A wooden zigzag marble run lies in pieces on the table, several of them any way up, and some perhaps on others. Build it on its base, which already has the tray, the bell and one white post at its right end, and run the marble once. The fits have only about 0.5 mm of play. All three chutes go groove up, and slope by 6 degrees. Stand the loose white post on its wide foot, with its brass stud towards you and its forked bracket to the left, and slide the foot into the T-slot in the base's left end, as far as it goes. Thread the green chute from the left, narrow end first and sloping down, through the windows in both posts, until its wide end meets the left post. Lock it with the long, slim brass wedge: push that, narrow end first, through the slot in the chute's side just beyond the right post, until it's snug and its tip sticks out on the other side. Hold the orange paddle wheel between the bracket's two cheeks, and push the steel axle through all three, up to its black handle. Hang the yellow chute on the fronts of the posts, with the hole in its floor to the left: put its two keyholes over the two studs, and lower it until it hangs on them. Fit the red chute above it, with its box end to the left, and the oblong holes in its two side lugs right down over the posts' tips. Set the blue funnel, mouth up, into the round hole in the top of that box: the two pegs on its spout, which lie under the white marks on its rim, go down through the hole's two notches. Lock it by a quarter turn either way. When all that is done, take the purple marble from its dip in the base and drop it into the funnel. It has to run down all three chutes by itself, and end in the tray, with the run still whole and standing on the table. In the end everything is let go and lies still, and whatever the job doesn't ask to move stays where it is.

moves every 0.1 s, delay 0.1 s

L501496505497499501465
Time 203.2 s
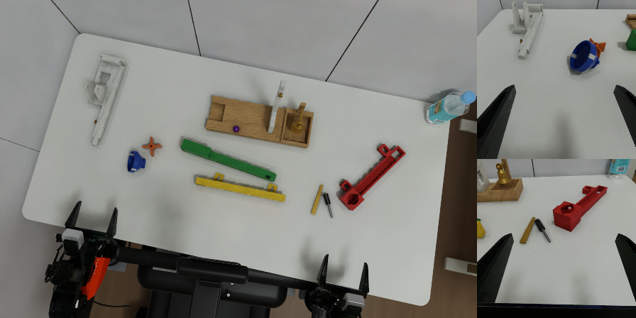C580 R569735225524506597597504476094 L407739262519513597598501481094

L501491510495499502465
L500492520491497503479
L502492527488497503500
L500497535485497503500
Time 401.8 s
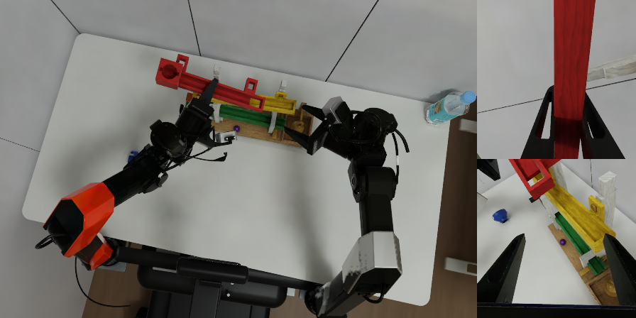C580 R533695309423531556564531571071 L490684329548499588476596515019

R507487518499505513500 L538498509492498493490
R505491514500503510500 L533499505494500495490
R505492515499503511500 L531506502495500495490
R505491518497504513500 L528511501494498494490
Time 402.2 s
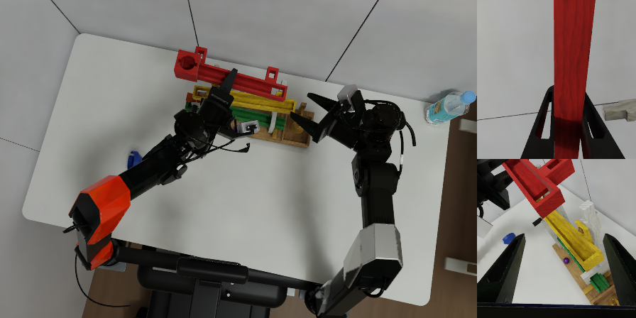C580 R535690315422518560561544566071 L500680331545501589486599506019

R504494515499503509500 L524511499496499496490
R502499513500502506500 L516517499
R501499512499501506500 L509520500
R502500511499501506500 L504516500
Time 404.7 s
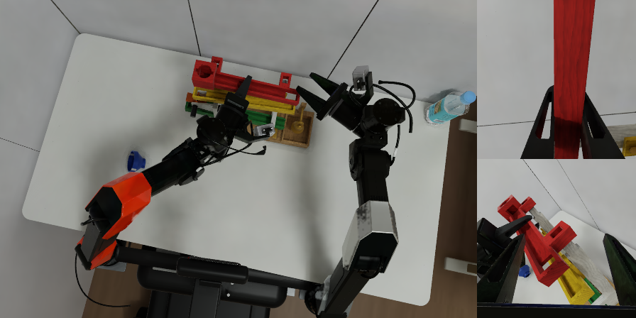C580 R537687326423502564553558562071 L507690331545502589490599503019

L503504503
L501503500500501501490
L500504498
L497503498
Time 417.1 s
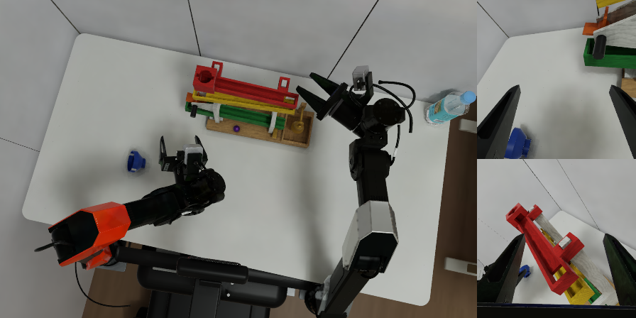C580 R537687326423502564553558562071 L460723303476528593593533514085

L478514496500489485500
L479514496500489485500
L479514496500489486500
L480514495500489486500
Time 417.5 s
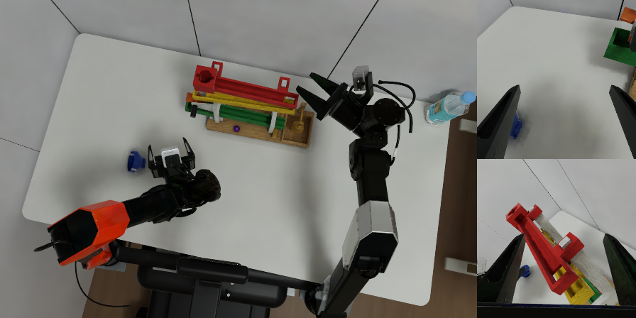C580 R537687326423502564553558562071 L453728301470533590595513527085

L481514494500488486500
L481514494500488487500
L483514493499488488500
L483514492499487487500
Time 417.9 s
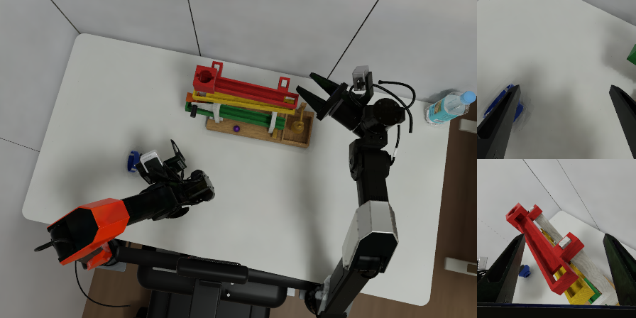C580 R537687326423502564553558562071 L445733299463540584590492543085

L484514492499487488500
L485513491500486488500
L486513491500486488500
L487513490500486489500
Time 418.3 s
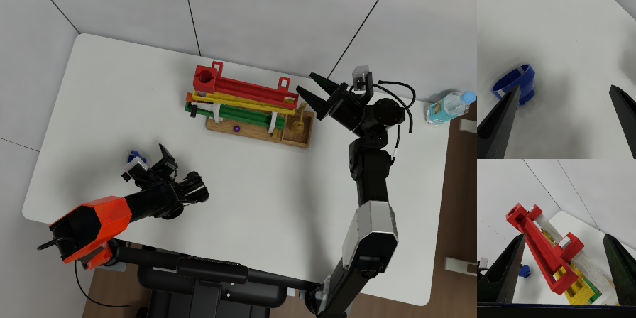C580 R537687326423502564553558562071 L439738295457548576576474559085

L487513490500485489500
L489513490499486491500
L490511491500488492500
L493509493500491495500
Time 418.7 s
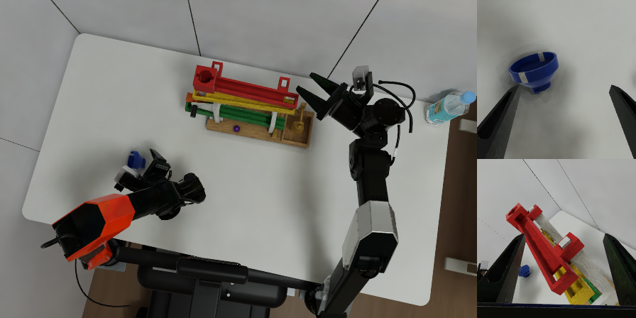C580 R537687326423502564553558562071 L434742291451555568557462573085

L494507494500492496500
L495507495500493496500
L495507495500493497500
L495505496500494497500
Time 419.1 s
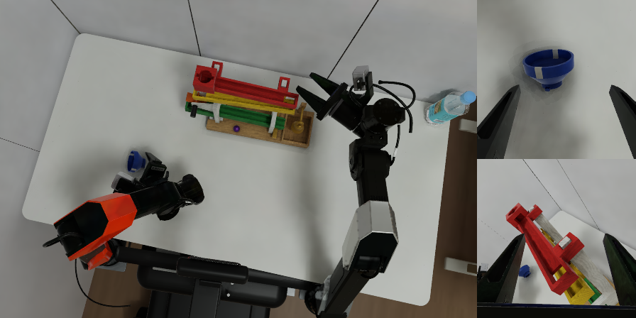C580 R537687326423502564553558562071 L432744289449559563546457578085

L495505496500494498500
L495505495500493497500
L497504497500496498500
L498503499
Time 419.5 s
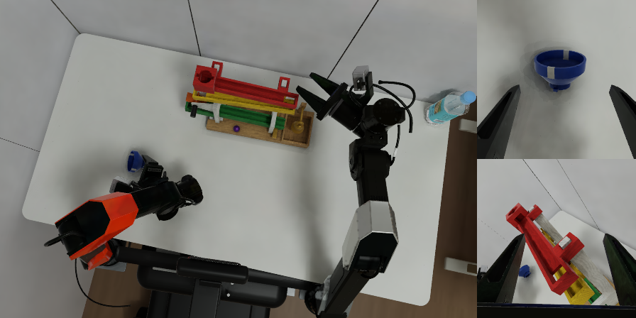C580 R537687326423502564553558562071 L431746287447561559537455581085

L499502500
hold
hold
hold
L496504505
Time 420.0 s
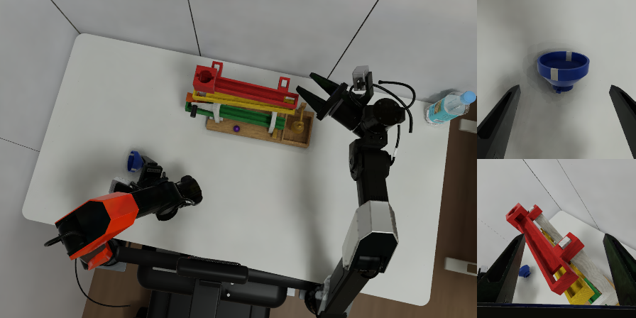C580 R537687326423502564553558562071 L430746286446561558537455581085

L492508509
L488510511
L487510511
L490506507
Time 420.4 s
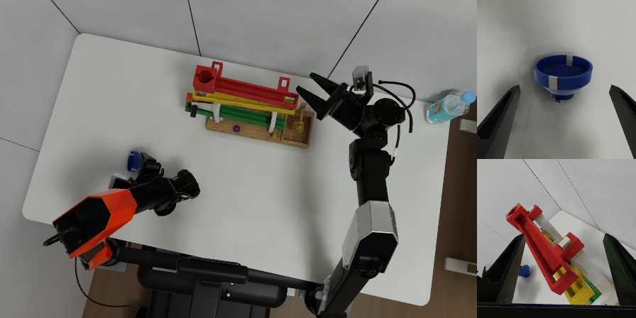C580 R537687326423502564553558562071 L428751290446561558538456581085

L492504505
L493504506
L493505505
L493504504
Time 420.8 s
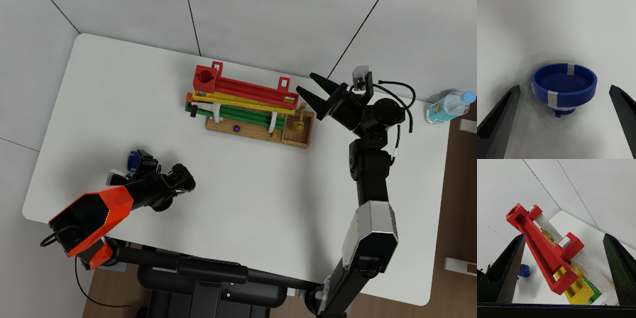C580 R537687326423502564553558562071 L425753293446561558537455581085

L496502503
L496501503
L496503504
L495504504
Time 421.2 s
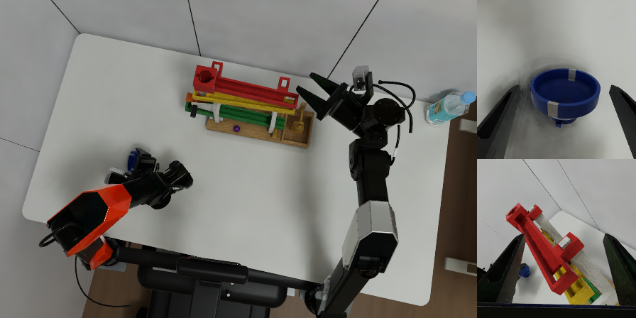C580 R537687326423502564553558562071 L424754294446561558537455581085

L496502502
L497500501
hold
hold
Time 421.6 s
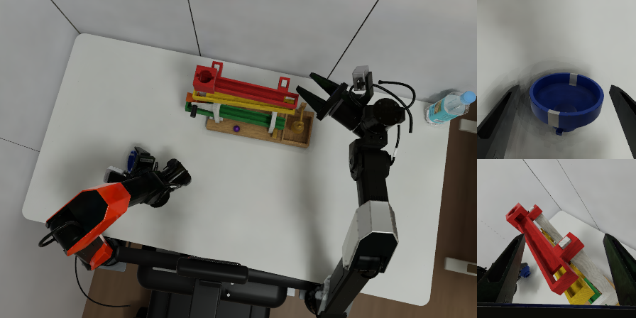C580 R537687326423502564553558562071 L423755295446561558537455582085

hold
hold
L500499500501500500460
L500499500501500500460
L500500500500501500460
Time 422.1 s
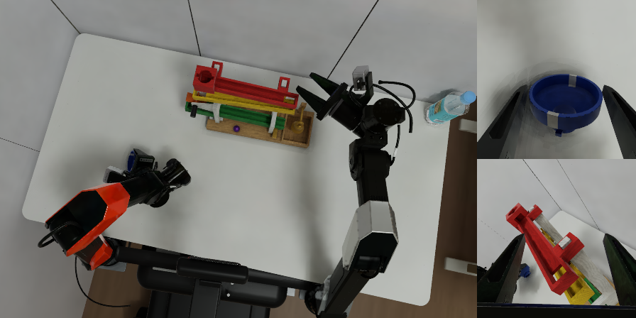C580 R537687326423502564553558562071 L423755295446560558537455581068

L500500500500500500460
L500500499500500500460
L501500500500500500460
hold
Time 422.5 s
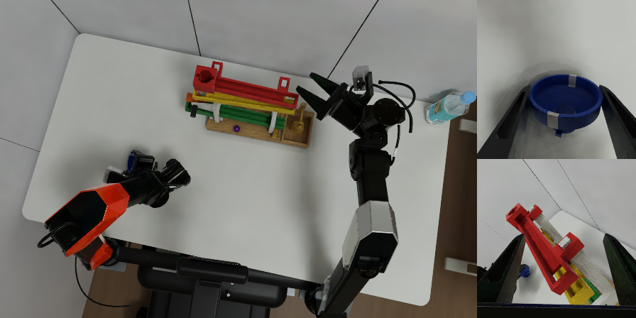C580 R537687326423502564553558562071 L423755295446560559537455581064

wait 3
L500488500
L500475499
L507462505503505498490
L513456509505511498490
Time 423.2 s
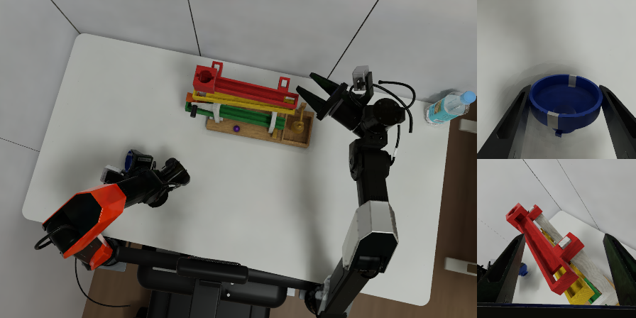C580 R537687326423502564553558562071 L423748295446560559540457581064

L517457512508515498490
L520462513510517498490
L521464512511517498490
L520464510511517499490
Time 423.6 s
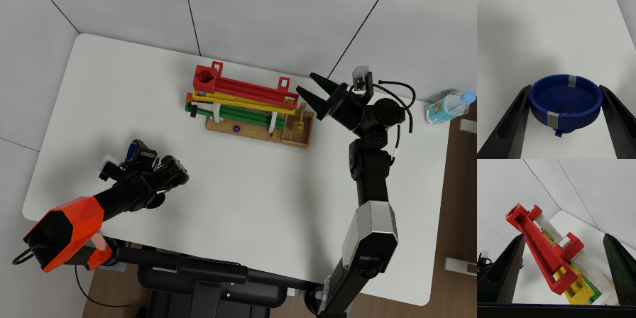C580 R537687326423502564553558562071 L431734301461553575558450565064

L518463509511517499490
L518462509512517499490
L516462509512516499490
L515463509511516499490
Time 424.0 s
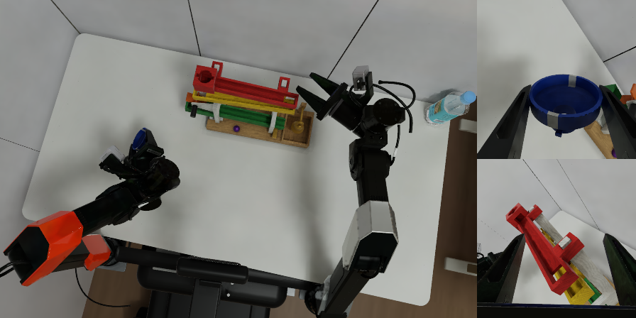C580 R537687326423502564553558562071 L438722305478542588572446544064

L514464509511516499490
L513464509512516500490
L511466509512515500490
L511467509512514500490
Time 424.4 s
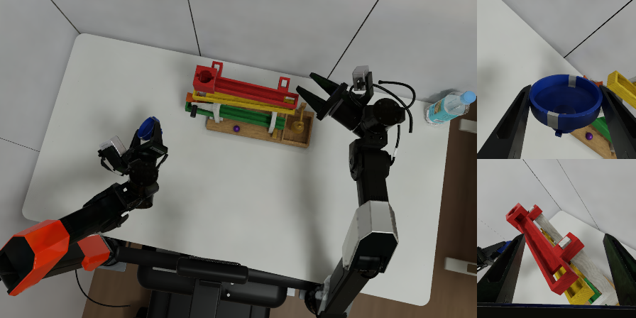C580 R537687326423502564553558562071 L446709309501528596581443516064

L511468509512514501490
L512470510511515502490
L512472511511514502490
L512473512512513502490
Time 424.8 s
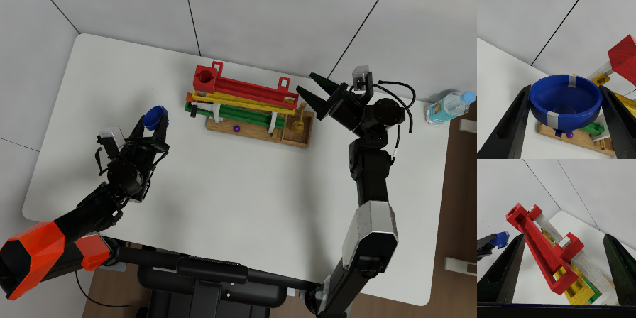C580 R537687326423502564553558562071 L454696312526512596583446484064

L513473512512514502490
L513476512511514503490
L513477513511513503490
L513478513511514503490
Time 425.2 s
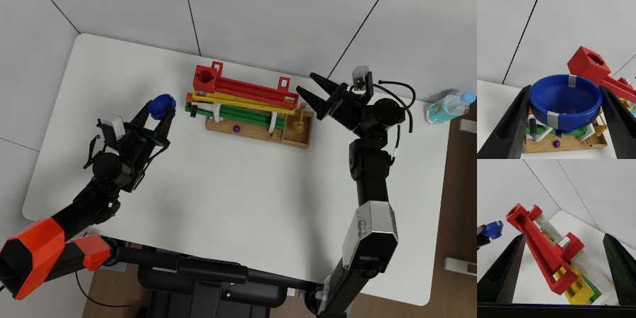C580 R537687326423502564553558562071 L460686315545500589578452460064

L514480514511514503490
L513481515511513503490
L514483515510514503490
L514485516510514504490
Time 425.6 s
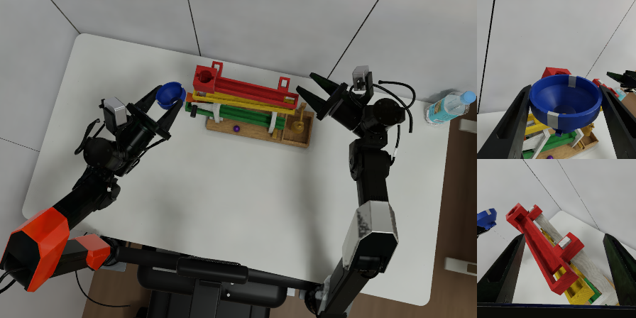C580 R537687326423502564553558562071 L468676317568487573565464433064

L515487517510513504490
L516488518510514504490
L517491518510515504490
L516492520509514504490
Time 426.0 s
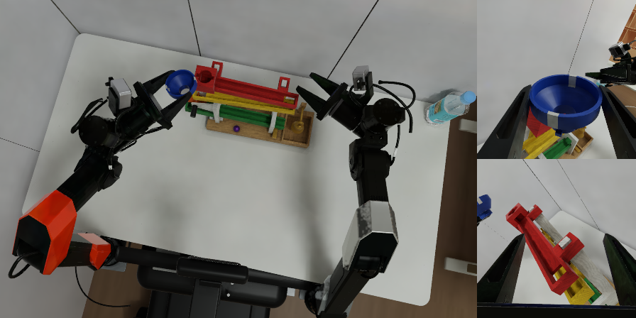C580 R537687326423502564553558562071 L474669320583480552548479415064

L516495520509514504490
L516496519509514504490
L515502519509514505490
L514505519509515505490
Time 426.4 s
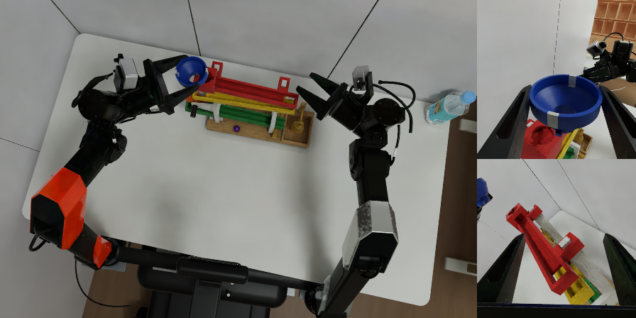C580 R537687326423502564553558562071 L480664323592478532531493405064

L511515518506512504490
L508522517504507503490
L506522513502505503490
L503517508501503502490
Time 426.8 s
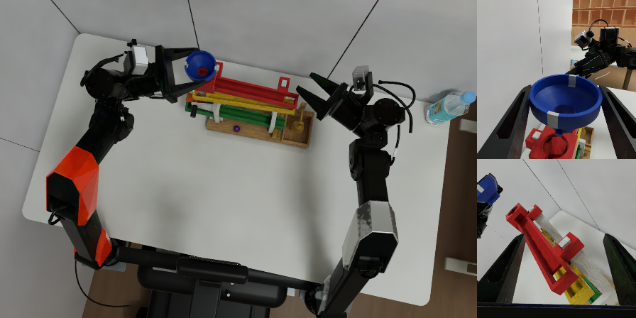C580 R537687326423502564553558562071 L484669328597481514514502401064

L501512505
L500509502
L500509501
L499509501
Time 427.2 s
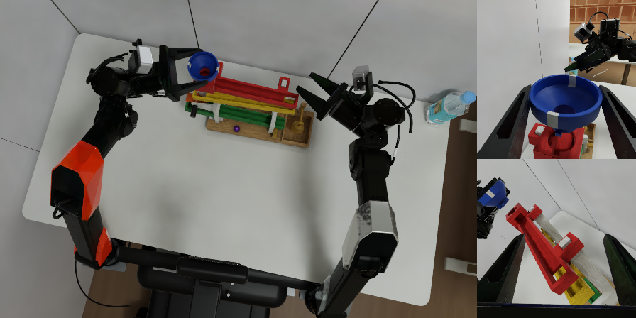C580 R537687326423502564553558562071 L484672328597481513513503401064

L499509501
L500507501
L500504501
L500502501
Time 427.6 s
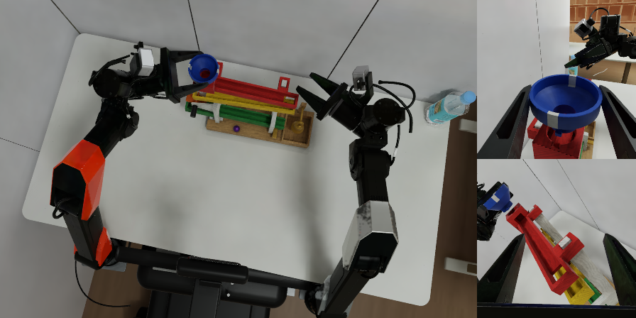C580 R537687326423502564553558562071 L484674328597481513513503401064

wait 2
L499503501
L499504501
L499504502499501501490
L499504502499502502490
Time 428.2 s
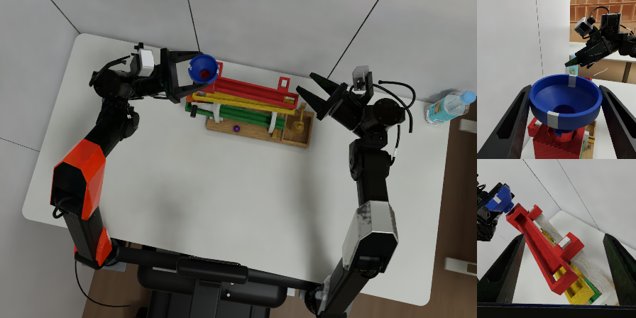C580 R537687326423502564553558562071 L484675328598482512513503401064

L499503502
hold
hold
hold
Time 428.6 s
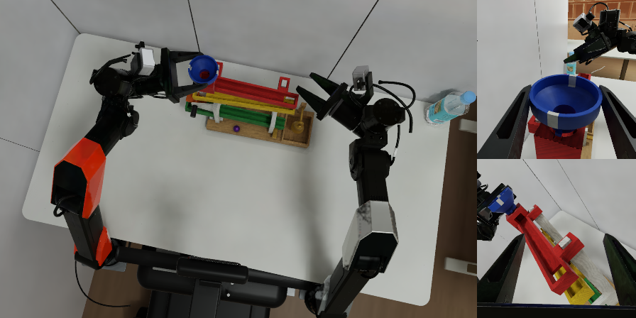C580 R537687326423502564553558562071 L484676329598483511512503401064

hold
L500501500
L500503500501499499490
L500506500
L500508501
L501508501
L501510501
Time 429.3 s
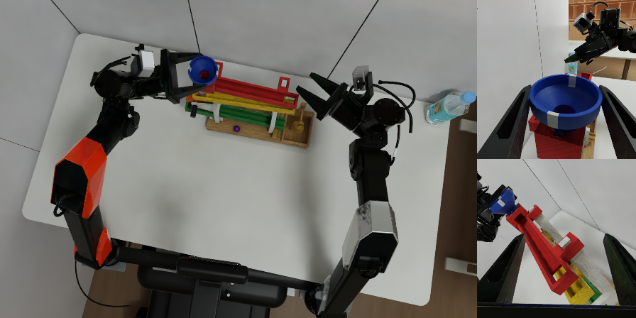C580 R537687326423502564553558562071 L484677329598482511512505401064

L501508501
L501504500
hold
hold
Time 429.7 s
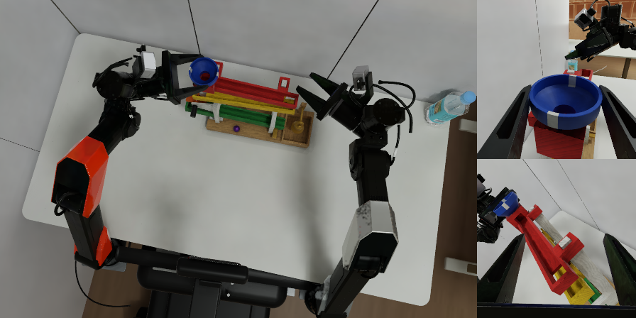C580 R537687326423502564553558562071 L484679329598482511512504401064

L501500499499496500490
L501500499499492500490
L500499498499487500490
L500498498500484500490
L500498497500483499490
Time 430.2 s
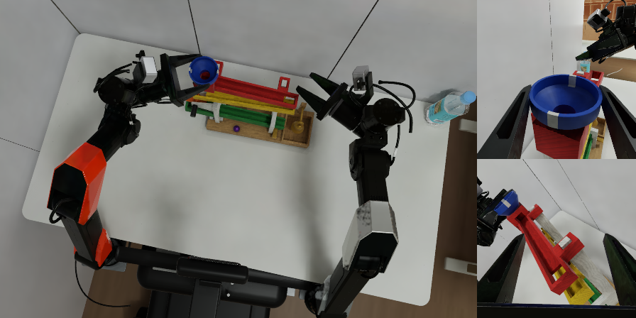C580 R537687326423502564553558562071 L484679330594481528529504404064

L501498496499482499490
L501498496500482499490
L501498496500482500490
L501498496500483499490
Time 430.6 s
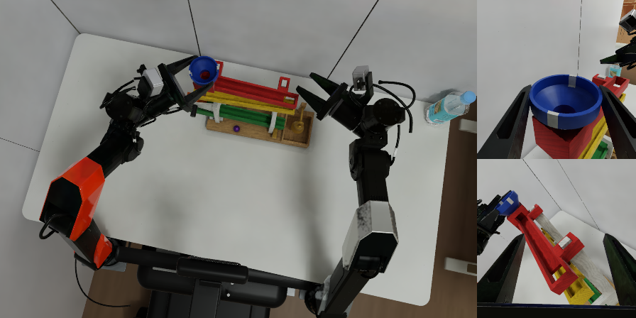C580 R537687326423502564553558562071 L484679330583480552554503416064

L501497496500483499490
L501498496500482499490
L501498496500482499490
L501499496500483499490
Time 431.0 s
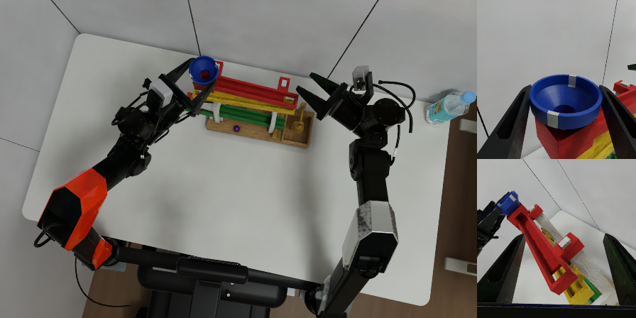C580 R537687326423502564553558562071 L483679331566480573574502433064

L502501497499483500490
L502501498499483500490
L502500498500483499490
L502501499500482499490
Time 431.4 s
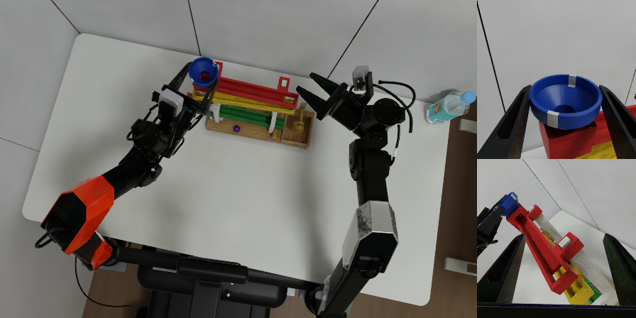C580 R537687326423502564553558562071 L483679330545480587589501454064

L502502499500482500490
L503502500499482500490
L503503500499482499490
L503504500500482499490
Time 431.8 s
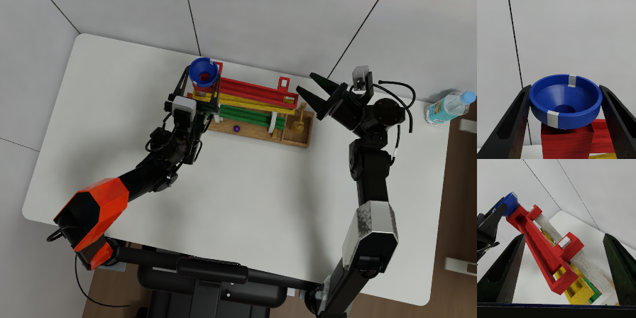C580 R537687326423502564553558562071 L483679330524480595597501476064

L503504500500482499490
L503504501499483499490
L503504501499485499490
L503503501499488499490
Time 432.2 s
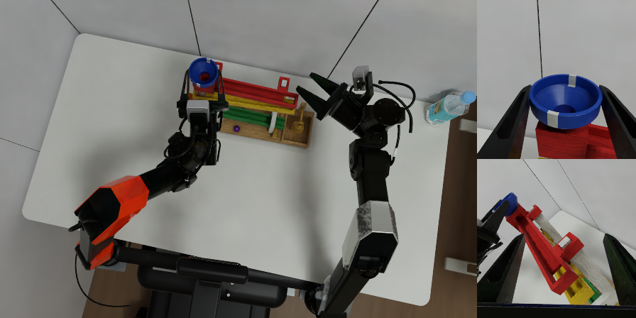C580 R537687326423502564553558562071 L482679330499480598600500501064

L503504501500491499490
L503503500500495500490
L503503500
L502502500
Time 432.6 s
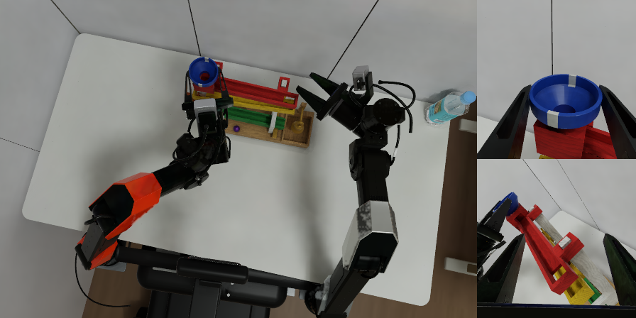C580 R537687326423502564553558562071 L482679331488480597599500512064

hold
hold
L501501500500500500524
L501501500500500500524
